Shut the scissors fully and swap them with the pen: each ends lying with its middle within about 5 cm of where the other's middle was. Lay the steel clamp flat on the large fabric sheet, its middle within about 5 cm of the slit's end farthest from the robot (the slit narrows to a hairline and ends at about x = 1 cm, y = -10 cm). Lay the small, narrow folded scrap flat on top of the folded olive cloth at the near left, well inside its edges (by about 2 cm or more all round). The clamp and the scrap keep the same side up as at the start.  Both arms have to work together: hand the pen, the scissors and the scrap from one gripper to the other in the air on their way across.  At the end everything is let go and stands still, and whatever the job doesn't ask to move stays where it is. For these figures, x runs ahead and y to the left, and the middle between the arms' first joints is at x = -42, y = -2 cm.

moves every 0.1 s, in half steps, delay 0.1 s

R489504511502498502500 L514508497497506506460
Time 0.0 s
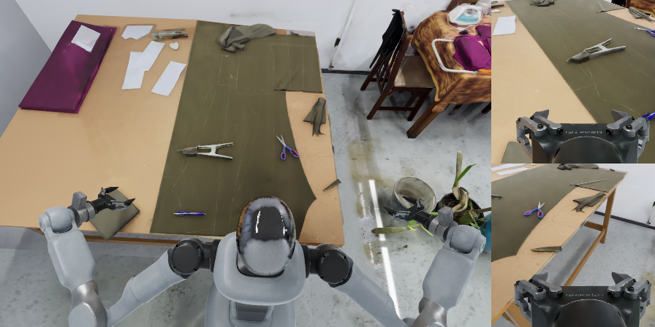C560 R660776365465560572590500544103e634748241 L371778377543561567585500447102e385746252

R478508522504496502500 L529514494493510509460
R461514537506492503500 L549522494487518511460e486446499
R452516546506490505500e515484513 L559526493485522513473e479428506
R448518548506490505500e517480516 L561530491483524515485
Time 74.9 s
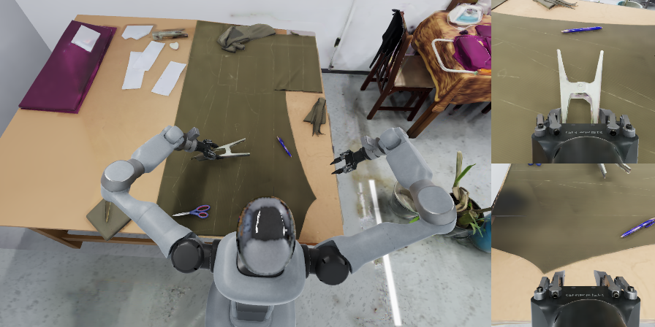C560 R602781407442581503506500600048e643694319 L472801442567571521529501404062e389709351

L568496458500496500490
L570492458
L570492458500500498490e494508495
L568494462500498498490e496510500
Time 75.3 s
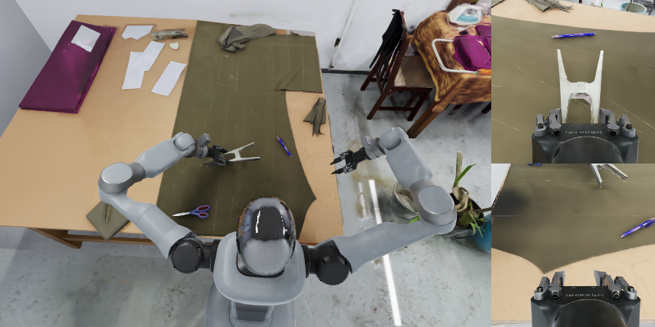C560 R602781407442581503506500600048e643694319 L485800434566571524533501405062e388709350

L568496460
L568498458
L570498460
L568500460
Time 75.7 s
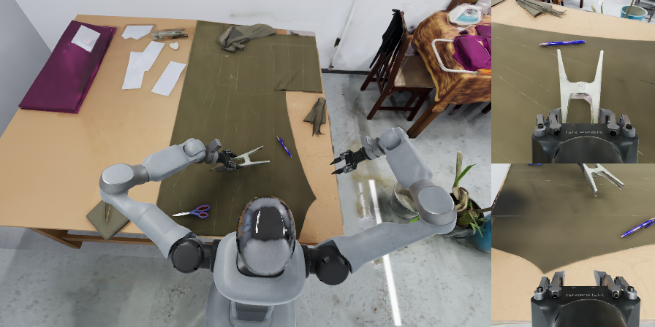C560 R602781407442581503506500600048e643694319 L497800427566571525534501406062e389709351

L568500460
L568500460500504500490
L568500460502508500490
L568500462502508500490
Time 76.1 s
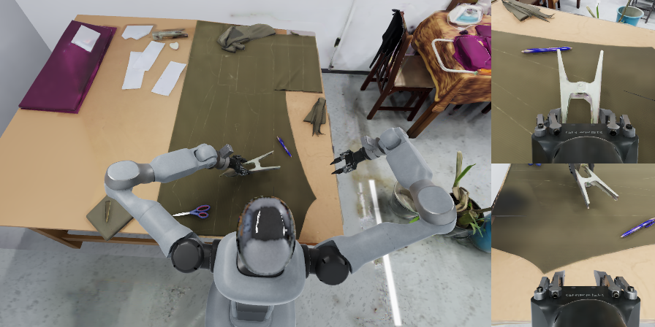C560 R602781407442581503506500600048e643694319 L510800420566571524533501406062e392709355

L567502464500508500490
L567502464500510500490
L565502466500510498490
L565502464500510498490
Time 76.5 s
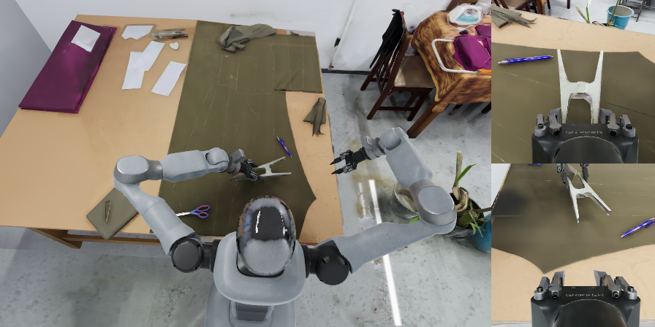C560 R602781407442581503506500600048e643694319 L523801413567571521528501404062e398709361

L561508465500508500490
L559510467500508500490
L536508481
L525516488
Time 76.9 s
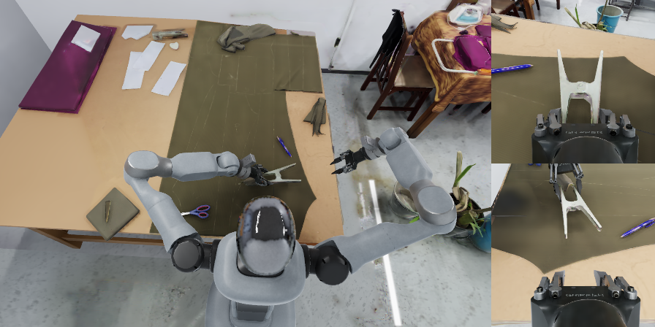C560 R602781407442581503506500600048e643694319 L534803406568571517523501403062e405710367

L525526490502502498490
L523522488
L510522497
L506522501
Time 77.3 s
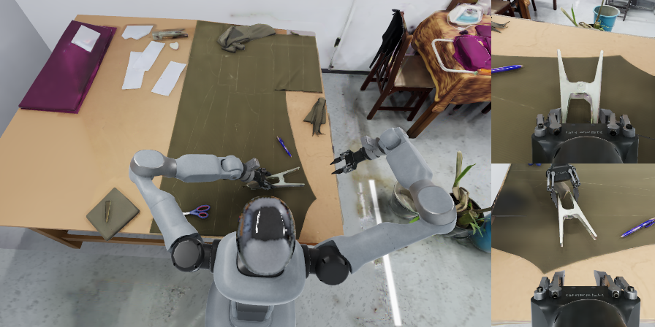C560 R602781407442581503506500600048e643694319 L538807404569570516521501402062e408712369

L504524498
L504518498
L502514500
L502514500
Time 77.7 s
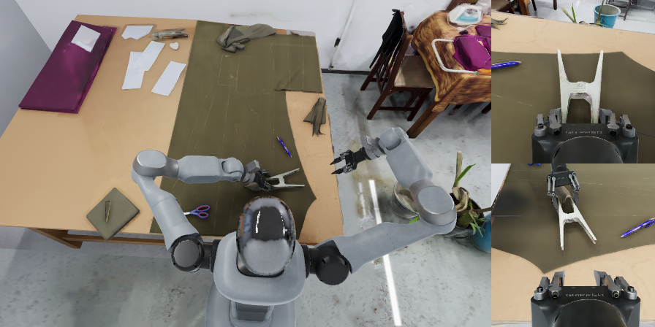C560 R602781407442581503506500600048e643694319 L538811404569570516522501402062e409714371

L504514500
L502514502
L502512502
L502510500
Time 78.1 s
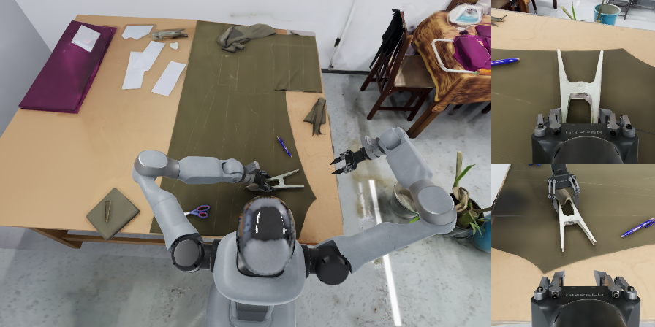C560 R602781407442581503506500600048e643694319 L538813404569570516522501402062e410715371

L504504498
Le508492505
Le508492505
hold
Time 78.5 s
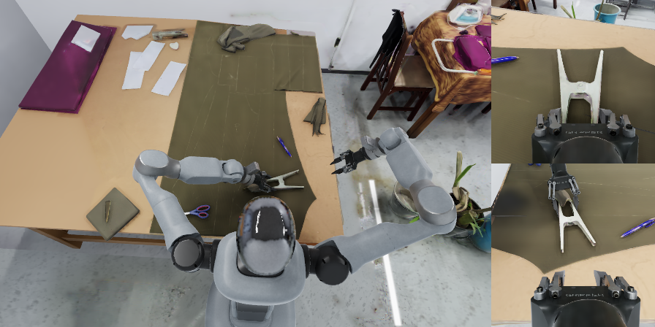C560 R602781407442581503506500600048e643694319 L539814404569570516522501402062e411715371

hold
L502500500500502500517
L502500500500502500517
L502500500500500500514
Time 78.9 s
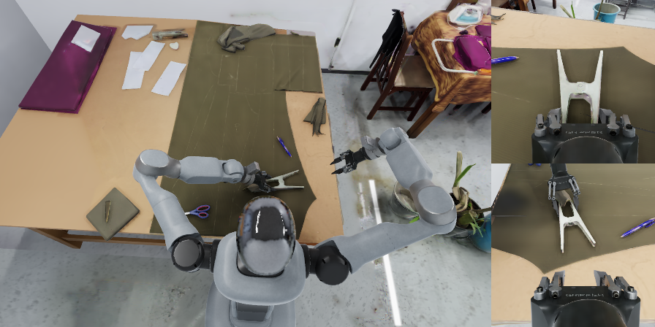C560 R602781407442581503506500600048e643694319 L539814404569570516521501402068e411715372

L500500500500500500505
hold
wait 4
L498488500
L498474500
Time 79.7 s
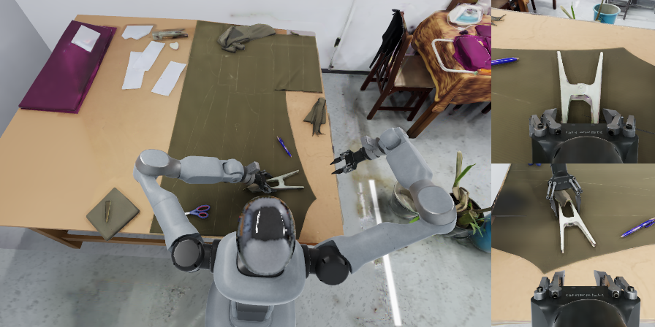C560 R602781407442581503506500600048e643694319 L539814404569570516521501402078e411714371

L498456500
L498442500
L492438497
L486440497
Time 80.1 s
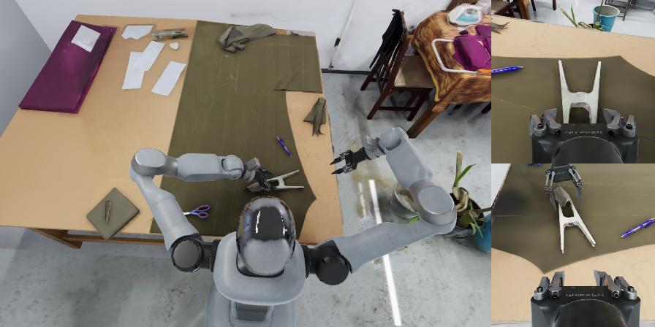C560 R602781407442581503506500600048e643694319 L538805404569571516521501402078e408710369

L478442494
L474442494
L470448493
L470452493
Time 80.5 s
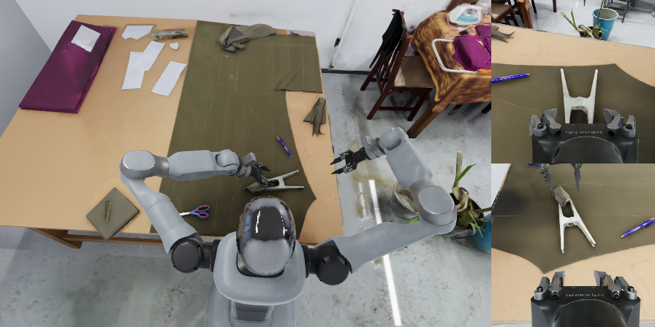C560 R602781407442581503506500600048e643694319 L533793403569571516521501402078e403704364

L476462494e480470472
L482470494e488470479
L488488495
L494498497
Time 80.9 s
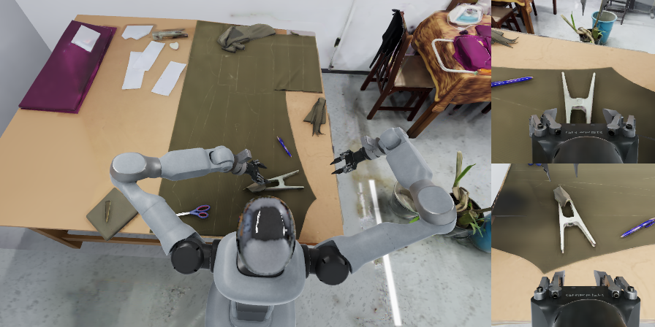C560 R602781407442581503506500600048e643694319 L529786402569570516521502402078e399700359

hold
hold
hold
hold
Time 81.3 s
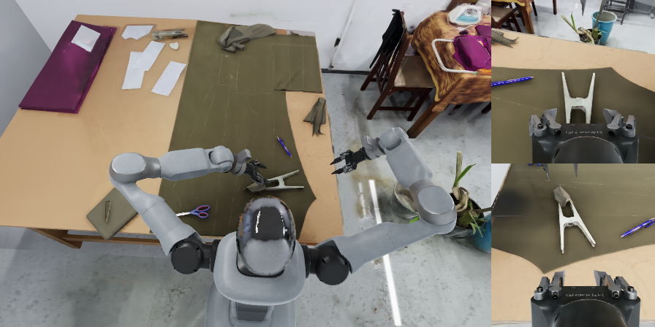C560 R602781407442581503506500600048e643694319 L529786402569570516521502402078e398699358

hold
hold
hold
hold
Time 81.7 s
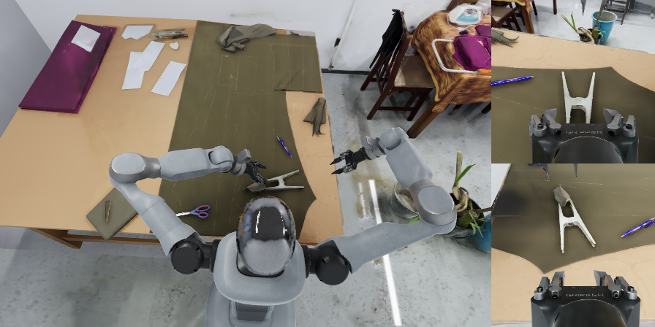C560 R602781407442581503506500600048e643694319 L528786402569570516521502402078e398699358

hold
hold
hold
hold
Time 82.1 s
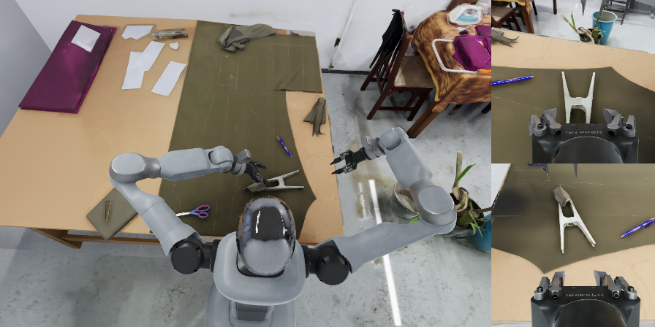C560 R602781407442581503506500600048e643694319 L528786402569570516521502402078e398699358

done
